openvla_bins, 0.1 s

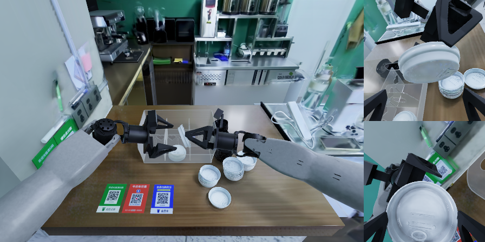R 26 51 608, -98 -14 11, 8 22 97, 80. L -35 54 612, 92 11 37, 14 80 -59, 89. Base. Camera 635, 0 -81 -58

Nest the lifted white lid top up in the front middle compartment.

125 131 129 123 120 138 213 128 129 124 131 138 118 255 128 128 128
